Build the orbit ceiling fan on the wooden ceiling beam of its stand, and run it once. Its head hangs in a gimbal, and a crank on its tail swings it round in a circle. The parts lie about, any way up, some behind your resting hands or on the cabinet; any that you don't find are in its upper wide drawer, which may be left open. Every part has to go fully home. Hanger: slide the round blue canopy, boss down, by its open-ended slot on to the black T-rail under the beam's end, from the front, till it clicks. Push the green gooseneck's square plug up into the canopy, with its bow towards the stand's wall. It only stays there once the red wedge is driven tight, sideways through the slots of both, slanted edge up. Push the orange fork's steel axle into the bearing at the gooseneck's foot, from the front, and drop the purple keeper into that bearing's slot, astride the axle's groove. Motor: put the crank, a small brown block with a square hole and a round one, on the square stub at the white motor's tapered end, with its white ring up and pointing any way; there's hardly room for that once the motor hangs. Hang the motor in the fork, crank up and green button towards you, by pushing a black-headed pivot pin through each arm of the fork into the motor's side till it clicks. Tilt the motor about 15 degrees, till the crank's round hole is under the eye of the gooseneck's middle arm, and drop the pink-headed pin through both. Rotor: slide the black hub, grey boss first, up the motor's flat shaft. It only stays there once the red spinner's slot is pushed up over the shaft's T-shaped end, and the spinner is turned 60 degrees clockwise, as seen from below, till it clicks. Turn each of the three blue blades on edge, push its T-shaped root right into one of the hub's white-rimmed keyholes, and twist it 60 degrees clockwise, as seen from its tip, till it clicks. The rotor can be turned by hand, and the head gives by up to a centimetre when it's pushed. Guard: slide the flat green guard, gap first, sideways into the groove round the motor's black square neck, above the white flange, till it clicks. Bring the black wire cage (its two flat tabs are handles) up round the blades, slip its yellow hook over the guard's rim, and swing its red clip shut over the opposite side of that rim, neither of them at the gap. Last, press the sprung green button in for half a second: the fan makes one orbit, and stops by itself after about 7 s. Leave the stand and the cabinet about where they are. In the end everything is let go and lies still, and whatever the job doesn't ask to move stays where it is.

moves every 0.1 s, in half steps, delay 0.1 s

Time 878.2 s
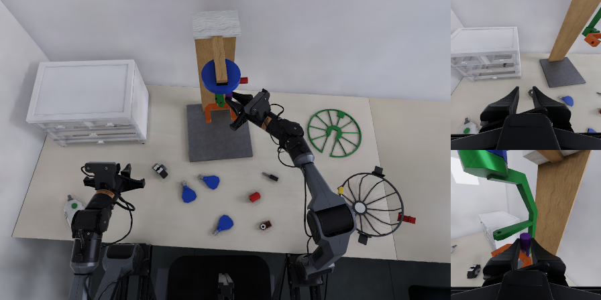C568 R503686371424511564564499577020 L425701318503561579600499497025

R485506519
R489506517
R495506514
R499506514
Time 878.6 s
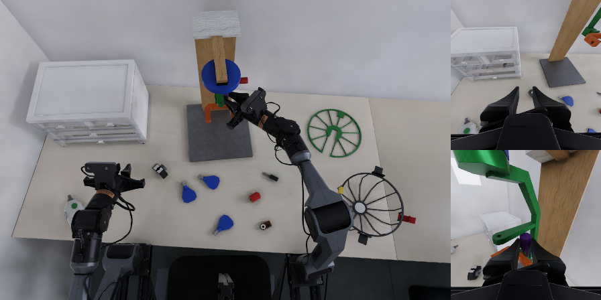C568 R501686371423511562563499578020 L425701318503561579600499497025

R503506514
R503506514
R503506514
R503506514
R503506512
R503506512
R503506510
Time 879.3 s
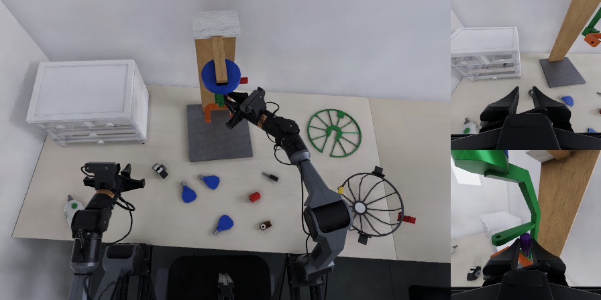C568 R501686372423511563563499578020 L425701318503561579600499497025

R503504510
R503504510
R502504508
R502502506
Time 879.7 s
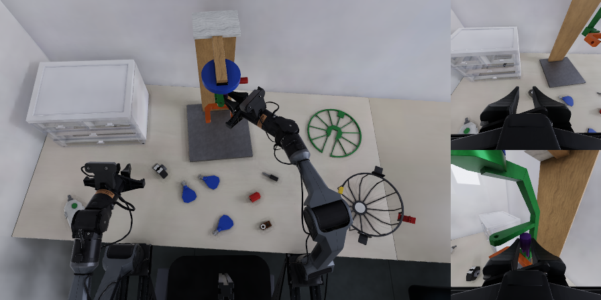C568 R501686372423511563564499577020 L425701318503561579600499497025

R502502504
R502502504
R502502504
R502502506
R502502506
R502502504
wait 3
R502500504
R495502508
R487504513
R485504515498500502490
R489504511
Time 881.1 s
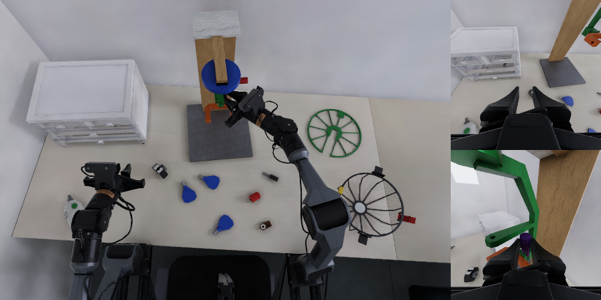C568 R500687374424512564564499577020 L425701318503561579600499497025

R491502509
R489502509
R487502511
R487502511498500500490
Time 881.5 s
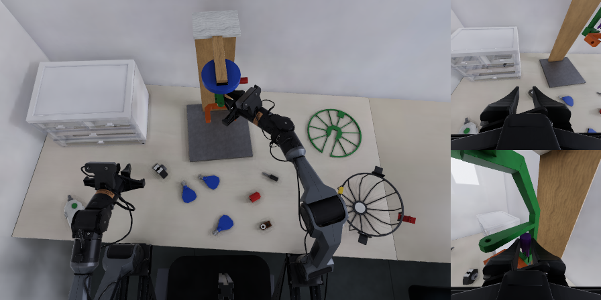C568 R498688376424511564564500577020 L425701318503561579600499497025

R491502509
R494502504
hold
hold
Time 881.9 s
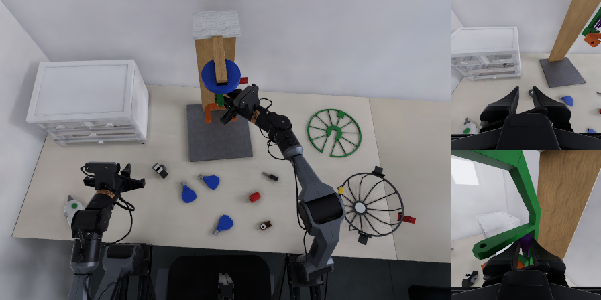C568 R497688377424512564564501577020 L425701318503561579600499497025

hold
R500504500
R500508500
R500512500
R500518500
R500522500
R500528500
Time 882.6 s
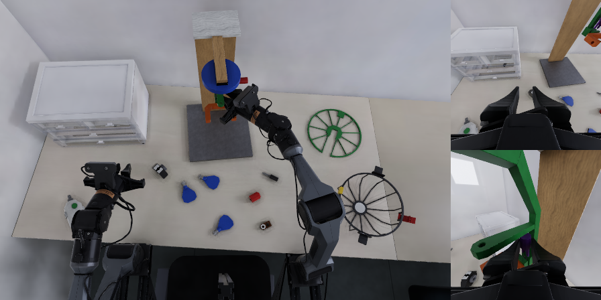C568 R497689377424511564564500577020 L425701318503561579600499497025

R500526498
R498518496
R498516496
R500514498
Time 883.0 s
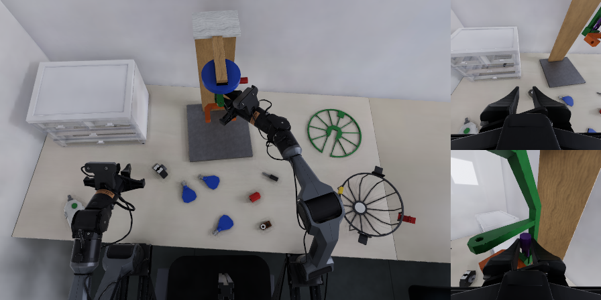C568 R497690377424511564564500576020 L425701318503561579600499497025

R500514498
R500514498
R500514498
R500514498
R498514498
R500512498
R500510498
R500506498
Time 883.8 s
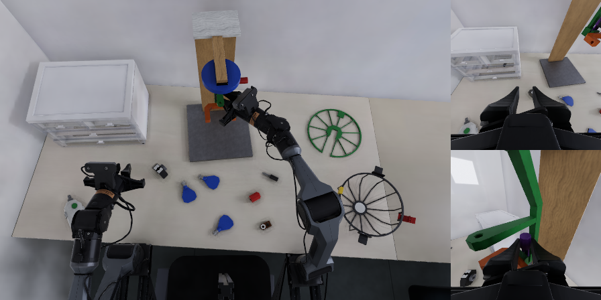C568 R496692377424512564564501577020 L425701318503561579600499497025

hold
hold
R500500498
R500498500
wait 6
R502496500
R502496500
hold
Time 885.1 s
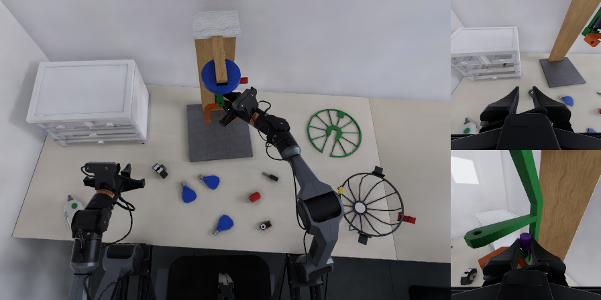C568 R496693377424512563564501577020 L425701318503561579600499497025

hold
R502496500
hold
hold
R500498500
R500502498
R500500498500500500514
R500500498500500500509
R500502498500500500505
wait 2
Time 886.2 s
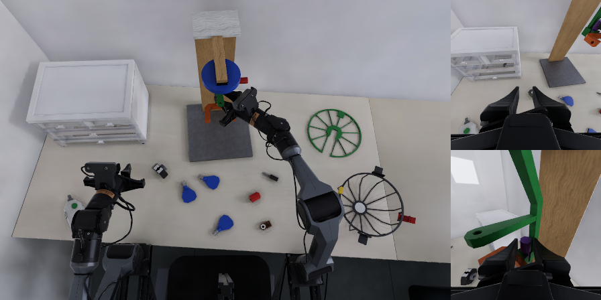C568 R496693377423512563564501577028 L425701318503561579600499497025

hold
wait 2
R510500493
R517498489
R529494480
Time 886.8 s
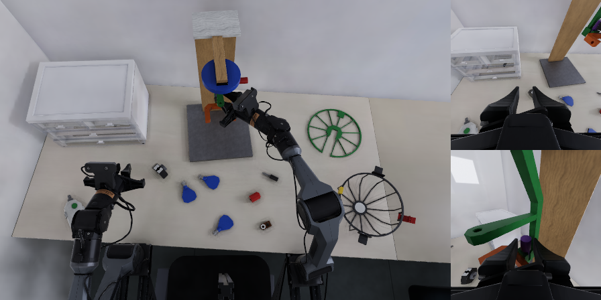C568 R497693376423513563564501577028 L425701318503561579600499497025

R533490476
R529490476
R523490481
R519492483
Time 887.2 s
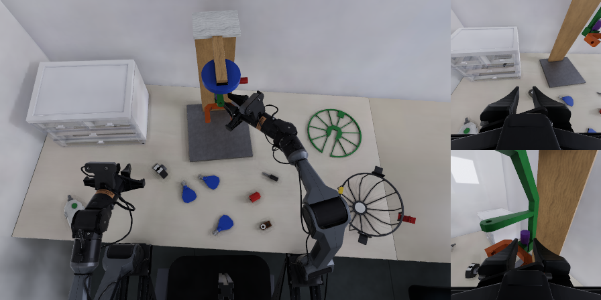C568 R502693372424513563564501577028 L425701318503561579600499497025

R517492485
R515492487
R515492487
R515494487
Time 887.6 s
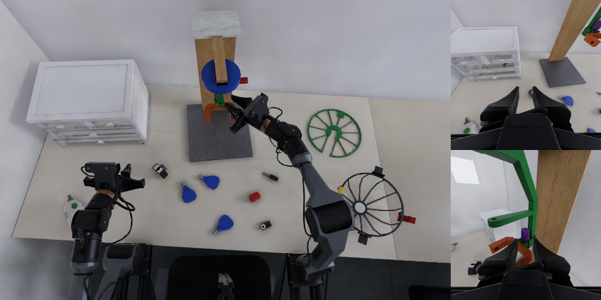C568 R504692370423513563564501577028 L425701318503561579600499497025

R513494489
R508494494
R504494496
R502496498
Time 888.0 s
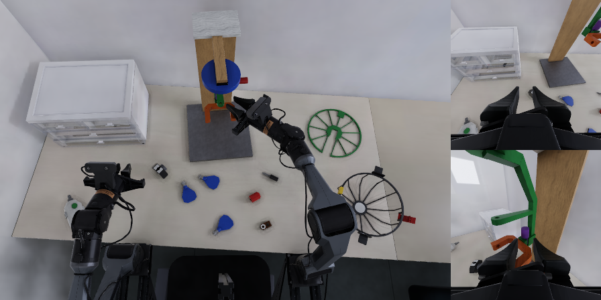C568 R506692369423513563564501577028 L425701318503561579600499497025

R502496498
R502496498
R502496498
R502496498
R502496498
R502496498
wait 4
R510494507496512502520 L475500520504492506528
R519492515492522504520 L450500537507482510528
R523492521490528507510 L437498548509478513515
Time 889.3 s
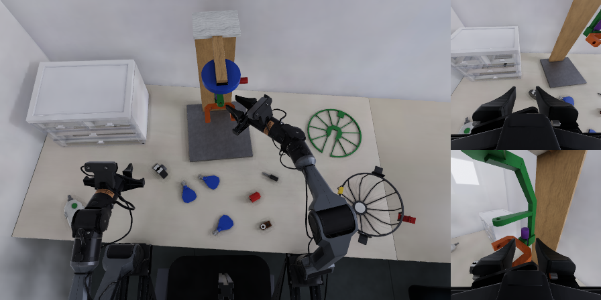C568 R507691369425512565566501575042 L424701320501561579600500499044

R527498520486530507500 L429496553513476515500
R529502516484530507500 L425494553515476517500
R531504514484530507500 L427494553515478517500
R533506512484532507500 L425496553515480517500
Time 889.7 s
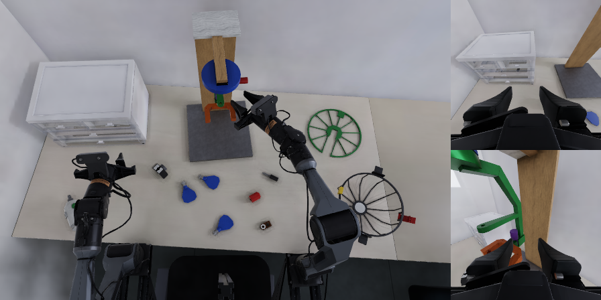C568 R512689372436514576577507564048 L412702328486556581599508512052

R533508508482532507500 L425498553515482517500
R532510506482530507500 L427500551513484515500
R534514502482528507500 L431506550513490515500
R536518500480528507500 L433514550513496515500
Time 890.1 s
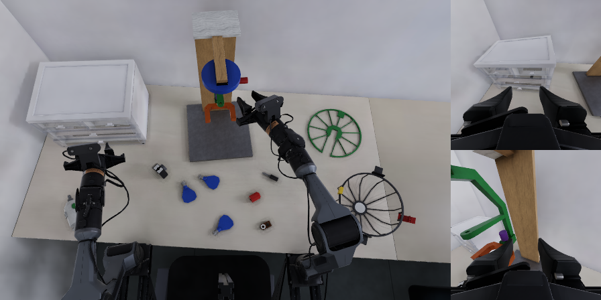C568 R519690374451518585587517547048 L398704337471550582596517524052

R534520496480528507500 L437514550513498513500
R534522492478528505500 L437520546511502513500
R535524488478528505500 L437526544511502513500
R535524488478528505500 L438530540511504511500
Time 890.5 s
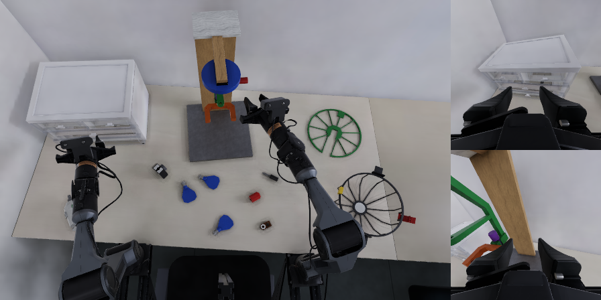C568 R525692373462525589592523533048 L389709344467545583594521527052

R537524484480528507500 L444540534510510505500
R539526482480530507500 L452550529510514499500
R537524480482530507500 L461554524510516495500
R541526475482530505500 L477562515509520487500
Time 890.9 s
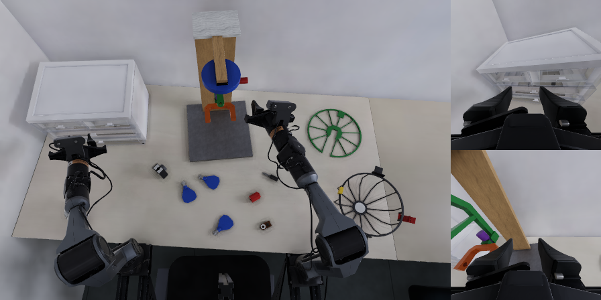C568 R531695371475533591594531515048 L378717349468541586594523524052

R542528469480532505500 L489568509509522479500
R536526472482528503500 L498558504507522478500
R536536460476528505500 L512558495506524474500
R537546448470530506500 L519560489506524468500
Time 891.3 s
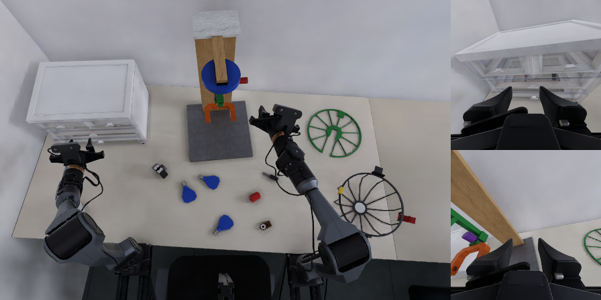C568 R538699366488541590594534496048 L375729351482541589598512514052

R525536458476522503500 L519540491506518476500
R521542455476522505500 L516518495503510486500
R519550447472522506500 L510500499504504496500
R515544455476518505500 L506496500
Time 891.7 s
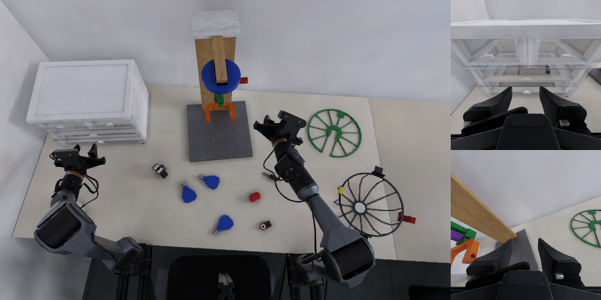C568 R543706358499554584590537477048 L376736349494541591600501507052

R513550449474518508500 L506496500
R508556443473518510500 L504496500
R507550449477516509500 L504496500
R503556446475518510500 L504496500
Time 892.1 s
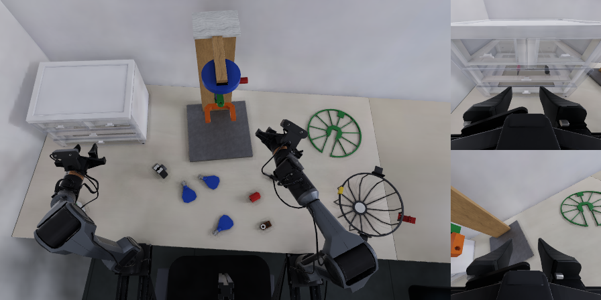C568 R544712350503564577586538465048 L377736349494541591600500506052

R498560442473518512500 L502496500
R497558444475516512500 L502496500
R496560440475514512500 L504496500
R494562436473514512500 L504496500
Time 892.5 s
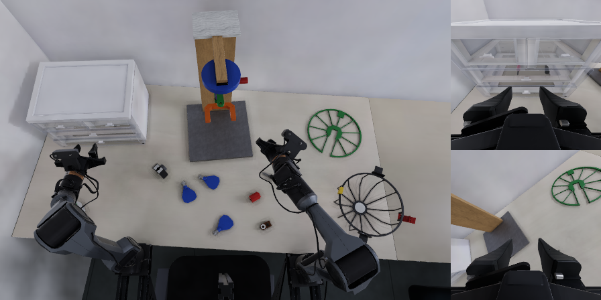C568 R544722341504575566578539451048 L377736349494541591600500506052

R492564434473514512500 L502496500
R494562428471516512500 L502496500
R493560426471516510500 L502496500
R495560424471516510500 L502496500
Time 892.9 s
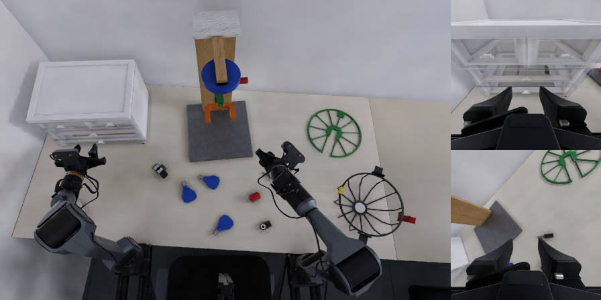C568 R543732330502584554571537440048 L377736349494541591600500506052

R497558420470516508500 L502496500
R499556418470516506500 L502496500
R499554418468516506500 L502498500
R501552416468518506500
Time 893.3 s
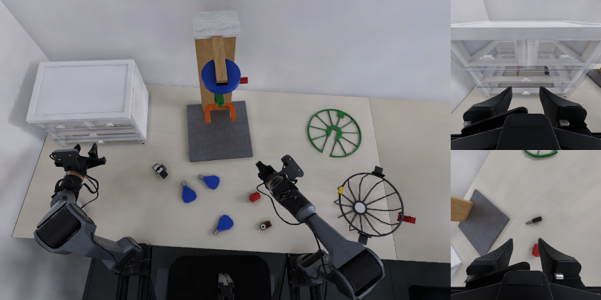C568 R542739319501591542564532430048 L377735349494540592600500506052

R501548414468518504500
R502546412468518504500
R504544412468518502500
R506542409468518500500
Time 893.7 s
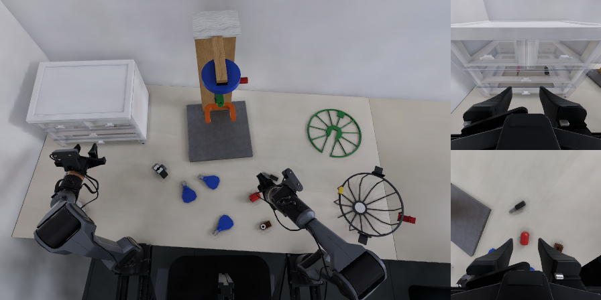C568 R541747305499597525554522419048 L377735349494540592600500506052

R507538413470516500500
R506528436478512499500
R507522445482510497500
R507518449482508497500
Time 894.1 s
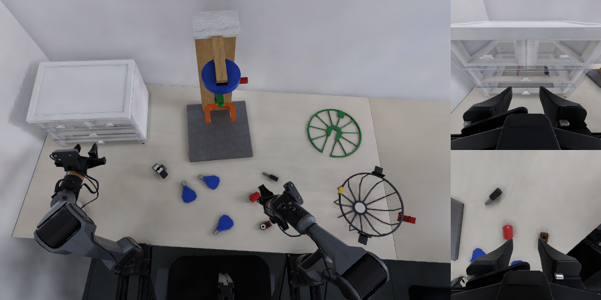C568 R541752295499599514548513413048 L377735349494540592600500506052

R509516451482508495500
R509514455484508495500
R510514461486506495500
R510512465488506497500
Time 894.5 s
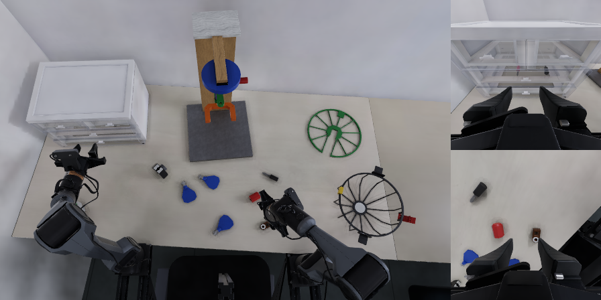C568 R542754289499600508544508410048 L377735349494540592600500506052

R508510469488504497500
R508510469490504495500
R508510469490504495500
R510510471490502495500
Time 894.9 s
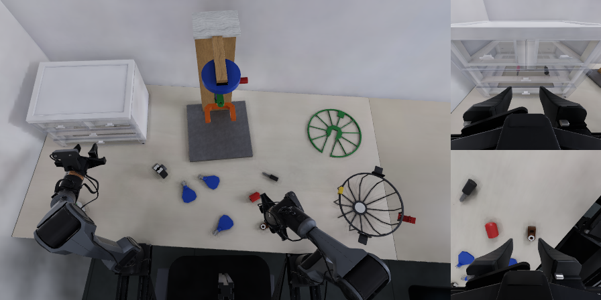C568 R542755285498600504541504409048 L377735349494540592600500506052

R509506477492502495500
R509504481492500495500
R507504486494500494500
R507504488494500494500
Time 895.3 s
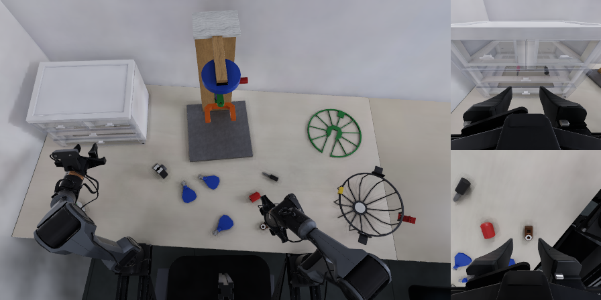C568 R542755284499600503541503409048 L377735349494540592600500506052

R507504488494500494500
R507504488494500494500
R507504488496500494500
R509504487496500494500
R509504489496498494500
R507504490494498494500
R507504490494498494500
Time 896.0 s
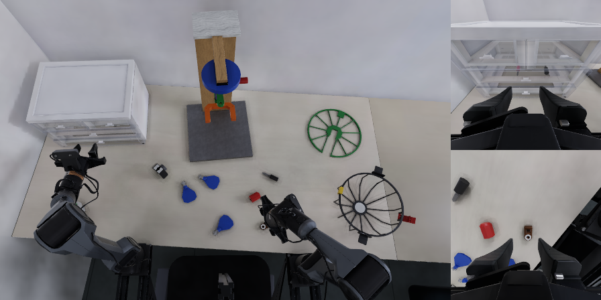C568 R542755284498600502540503408048 L377735349494540592600500506052

R507504490494500494500
R507504490496498494500
R507504490496498494500 L501512518
R507504490496498494500 L500526534
R507504490494500494500 L497534544
R507504490494500494500 L491530547
R507504490496500494500 L490520539
